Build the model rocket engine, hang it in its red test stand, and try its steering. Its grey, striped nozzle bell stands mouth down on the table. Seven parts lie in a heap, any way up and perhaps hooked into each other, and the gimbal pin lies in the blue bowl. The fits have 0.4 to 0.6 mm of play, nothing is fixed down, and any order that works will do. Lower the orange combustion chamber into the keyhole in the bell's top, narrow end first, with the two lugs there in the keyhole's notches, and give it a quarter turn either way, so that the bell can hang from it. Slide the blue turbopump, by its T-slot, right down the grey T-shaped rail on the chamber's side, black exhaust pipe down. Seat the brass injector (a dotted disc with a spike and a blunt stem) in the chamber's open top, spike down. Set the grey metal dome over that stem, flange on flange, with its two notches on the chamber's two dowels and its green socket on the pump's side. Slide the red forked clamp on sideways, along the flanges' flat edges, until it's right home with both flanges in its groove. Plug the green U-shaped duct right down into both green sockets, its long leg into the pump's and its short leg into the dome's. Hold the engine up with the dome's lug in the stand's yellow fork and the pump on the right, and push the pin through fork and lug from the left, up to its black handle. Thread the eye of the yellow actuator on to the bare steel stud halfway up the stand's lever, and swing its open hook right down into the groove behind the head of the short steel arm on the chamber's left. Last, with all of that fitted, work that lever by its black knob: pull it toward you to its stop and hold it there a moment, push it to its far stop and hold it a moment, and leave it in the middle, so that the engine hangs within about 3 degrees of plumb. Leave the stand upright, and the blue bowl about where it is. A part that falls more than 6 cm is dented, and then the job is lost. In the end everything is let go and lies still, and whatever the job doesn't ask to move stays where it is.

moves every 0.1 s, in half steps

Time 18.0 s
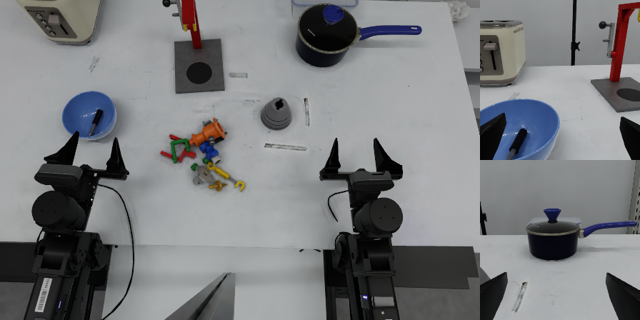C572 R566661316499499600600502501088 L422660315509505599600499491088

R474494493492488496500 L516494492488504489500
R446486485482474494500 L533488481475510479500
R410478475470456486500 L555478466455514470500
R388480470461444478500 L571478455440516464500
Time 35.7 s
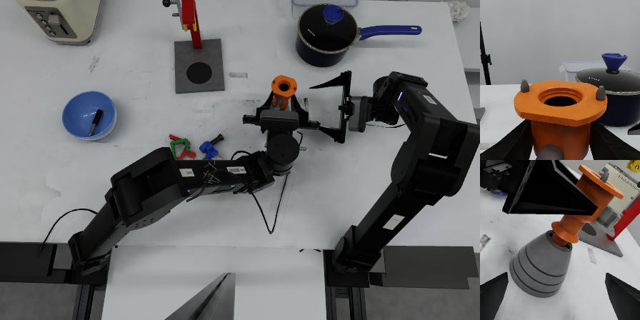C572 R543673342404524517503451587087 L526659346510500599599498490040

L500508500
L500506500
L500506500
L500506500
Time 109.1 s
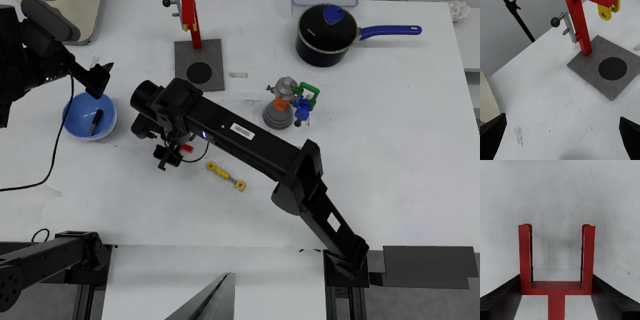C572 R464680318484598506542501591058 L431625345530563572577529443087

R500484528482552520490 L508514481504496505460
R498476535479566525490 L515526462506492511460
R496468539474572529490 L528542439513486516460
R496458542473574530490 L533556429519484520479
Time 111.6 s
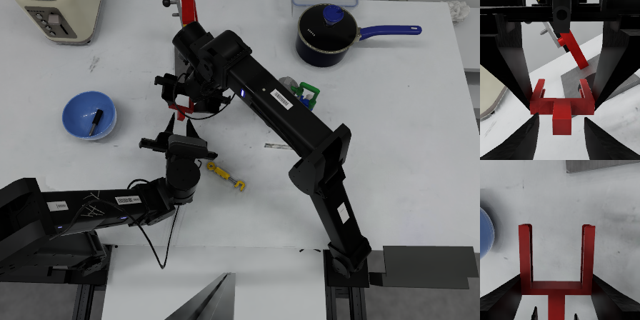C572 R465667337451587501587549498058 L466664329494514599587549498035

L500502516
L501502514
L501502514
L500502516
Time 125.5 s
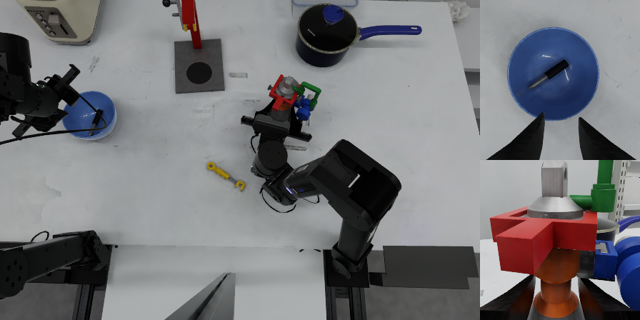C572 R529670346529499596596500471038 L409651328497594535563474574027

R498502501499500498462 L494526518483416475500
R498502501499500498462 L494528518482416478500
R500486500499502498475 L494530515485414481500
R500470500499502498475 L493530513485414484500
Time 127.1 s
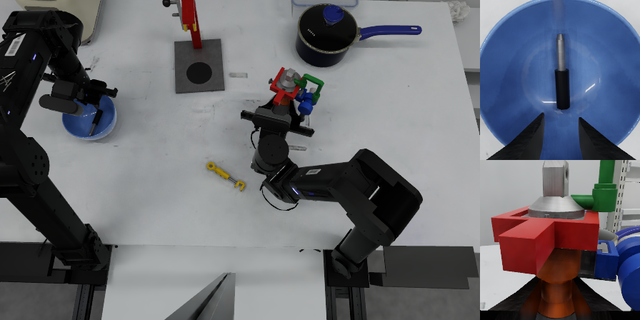C572 R528663346529500596596498471026 L408676341493599492403494522027

L493538488493492504500
L495518491494498502500
L494506489494498502500
L496506488494498502500
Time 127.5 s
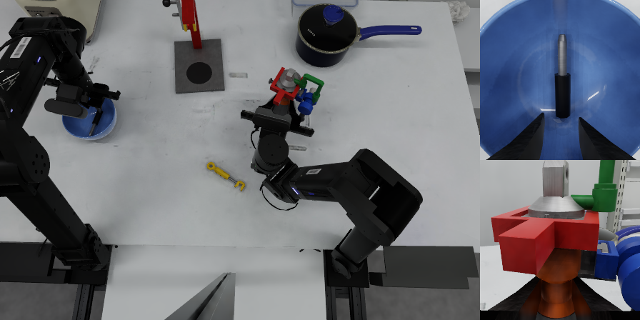C572 R528663346529500596596499471026 L408679341492599492402494520027

L496506488494500502500
L497506490494500502500
L498504491
L499502496
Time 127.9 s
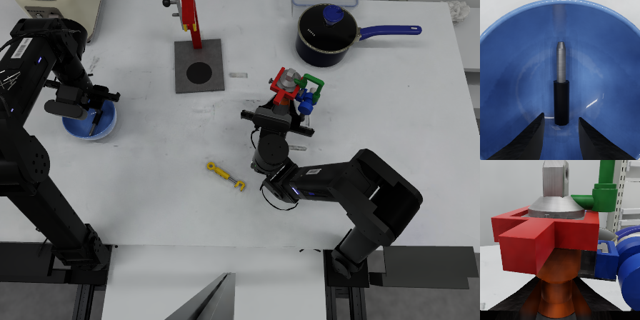C572 R529663346529500596596499471026 L407679340491599490402494520027

hold
hold
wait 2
L499512498506500498500
L499526498510500497500
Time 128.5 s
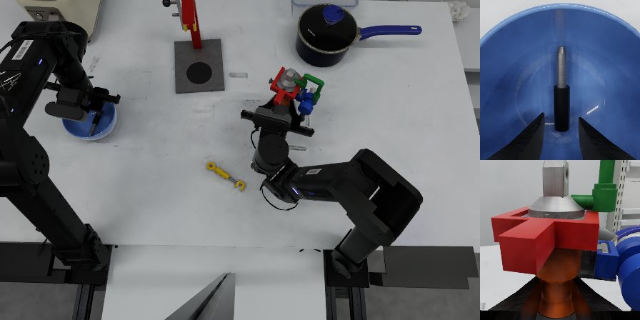C572 R529663346529500596596499471026 L407681339491599490402493519027

L497536503512500498500
L498540507509502498500
L499532506506502498500
L499524506
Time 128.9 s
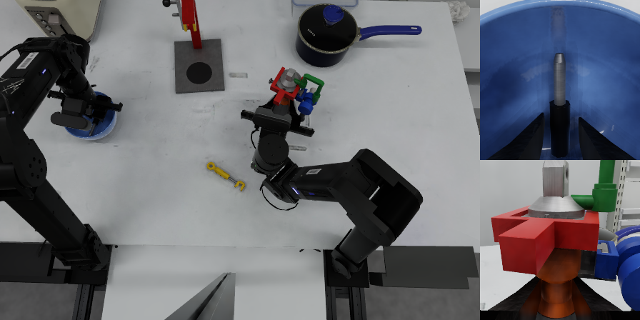C572 R529663346529500596596499471026 L406688339491599493402493519027

L502512506
L503506503
L503504503503500497474
L504504505503500497474
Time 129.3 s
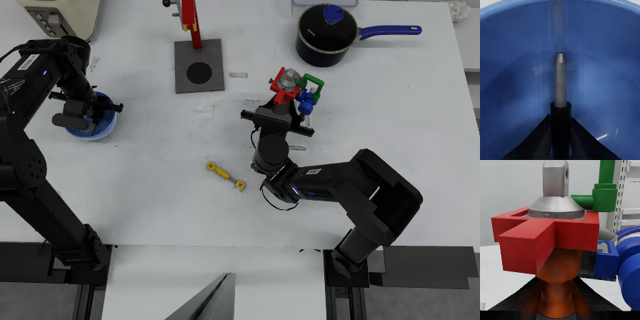C572 R529663346529500596596499471026 L406688339492600494402494519014

L501504504502500499487
L500504503502500499487
L500502503502500499487
L500484503
L501466502
L500452500
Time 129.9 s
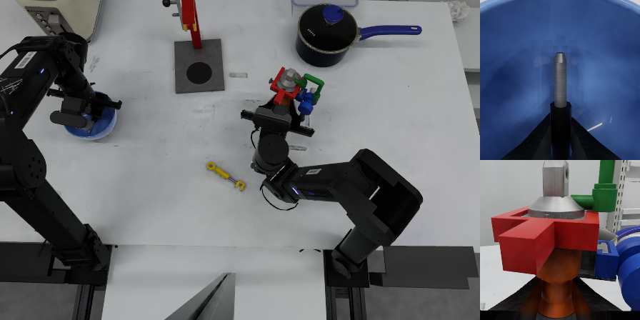C572 R529663346529500596596499471026 L406686340493600495402494519014

L502446493
L502444493
L502444493
L504446492
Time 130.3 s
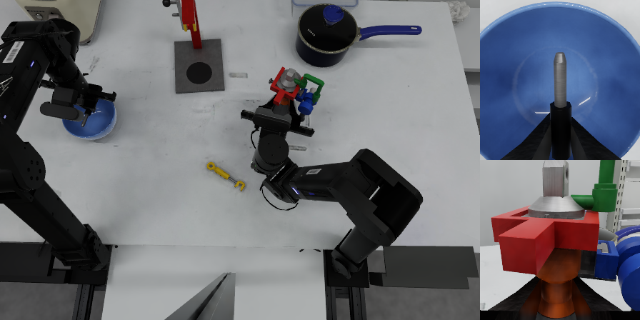C572 R529663346529500596596499471026 L406676340492600496402493519014

L502450490
L502468490
L502484490
L502492493
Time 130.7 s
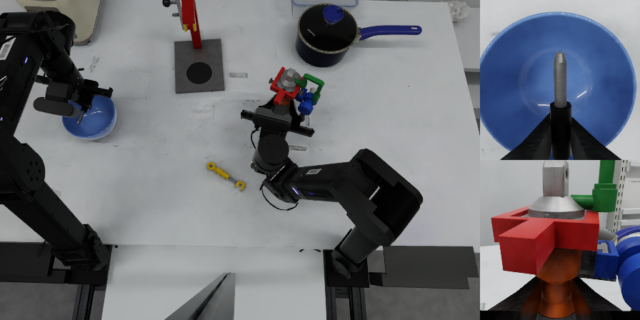C572 R529663346529500596596499471026 L406672340493600495402494519014

L502492496
L502492496
L502492496
L502494496
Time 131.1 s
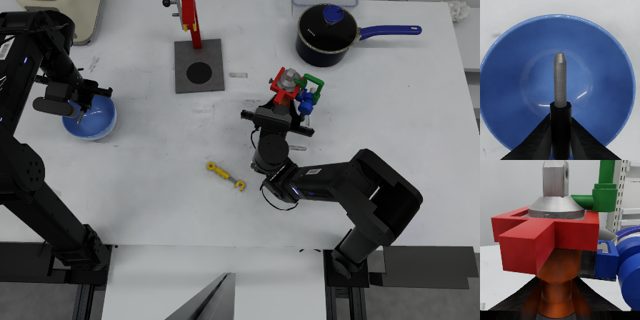C572 R529663346529500596596499471026 L406671339493600495402494519014

L502496499
hold
hold
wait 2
R473500501502490499490 L505496506501518502490
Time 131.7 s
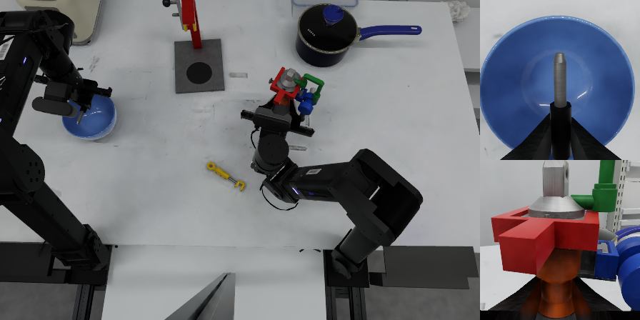C572 R528663346529500596596499471026 L406671339493600495402494521014

R445500506502480499490 L509494514501536502490
R417502509502470499490 L512492521503556503490
R402506510502464499490 L513494525504566505490
R401508508499466498490 L513494528502572506490
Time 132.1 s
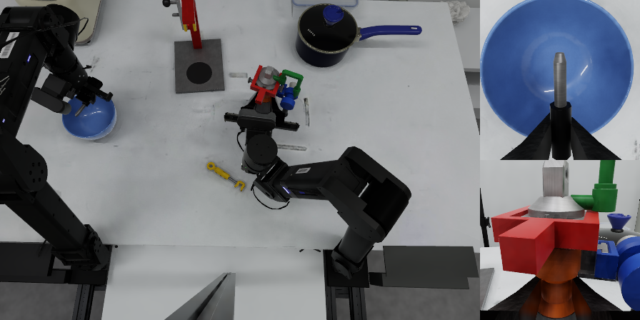C572 R514662348513499599599500487026 L410669343492600500415493552014

R401506508499466498490 L511492530504574507490
R404506509500468500490 L513492528504574507490
R404508509500468500490 L514492530503574510490
R403506507500470500490 L514492530503574510490
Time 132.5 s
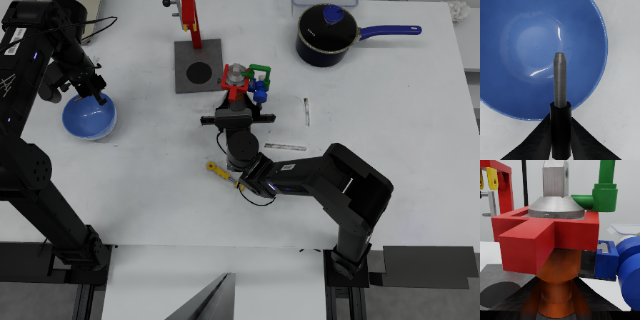C572 R497663350494499600600499506026 L413667348491599506447490584014

R403504507500470500490 L514492530504574512490
R408504508500472500490 L513490528503572513490
R413506507500472500490 L514490530504572515490
R429504517500478500490 L514490530504572515490
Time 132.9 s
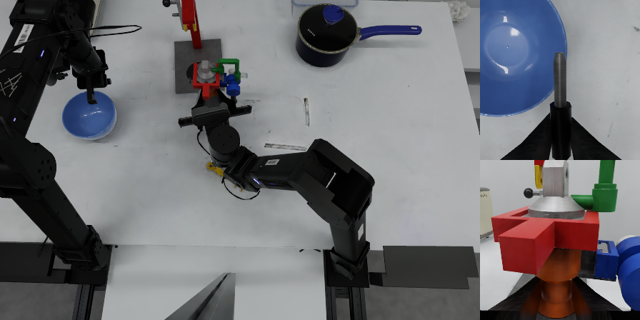C572 R480664352477499597597499523026 L418665352490599512491487599014

R442502530500484500490 L514490530504572517490
R466500541501492502490 L515490531505572519490
R484500544 L517488530505572519490
R494500543 L515488531505572519490
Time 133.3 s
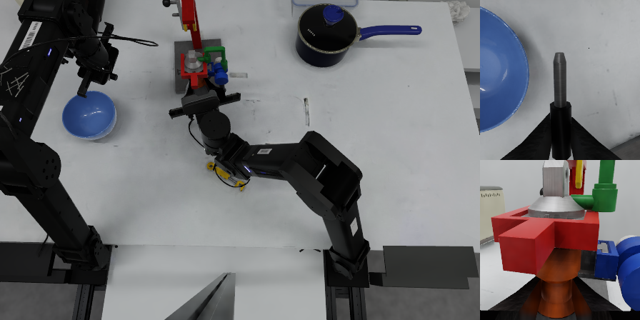C572 R474664359472500596596499528026 L422662356490598519536486592014

R492498540 L517486533506572521490
R490498539 L518488532505570522490
R489500537 L518486532506570523490
R492500538 L520486530506570523490
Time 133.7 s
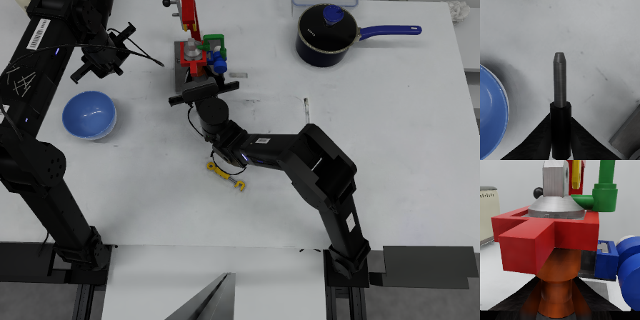C572 R473664367472500596596499528026 L427660359489596525574491567014

R493498536 L521484532506570523490
R495498522 L521484532506570523490
R495498507 L521484532507570525490
R496498501 L521484532509570526490
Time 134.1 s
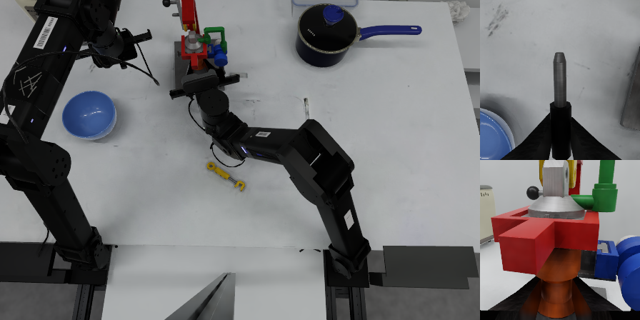C572 R474664371472501596596499528026 L431657363490595531596501528014

R494498499 L524482532509568526490
R494498499 L527480533509568526490
R494496499 L527480533509568526490
R496494498 L527480530508568529490
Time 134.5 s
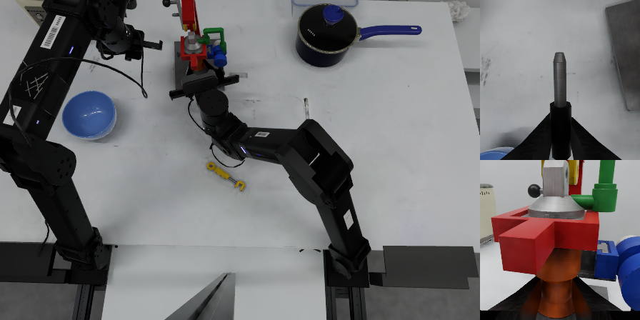C572 R473665371472501596596499528026 L436654366491592537598516485014

R497492500 L527482530508568529490
R498496501 L530480530510566531490
L530480530511566530490
L531480529510566531490
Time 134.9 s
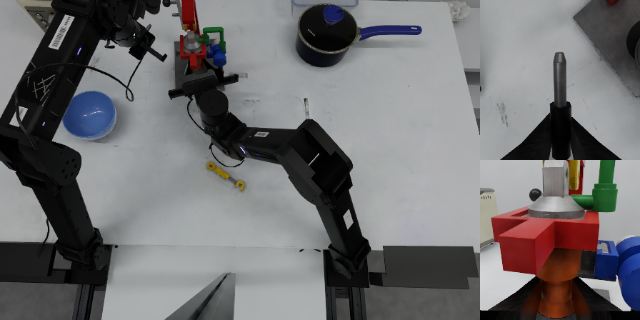C572 R473664371472499596596500528026 L442651369492590543578533446014

L531478529510566531490
L534478526511564532490
L534478526511564532490
L534478526511564532490
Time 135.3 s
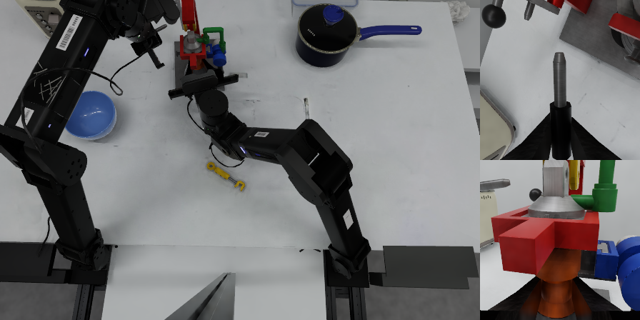C572 R473664371472499596596500528026 L447647371494587549542547422014

L533478525511562532490
L529482523511550527490
L525484521509538521490
L515490516509520511490
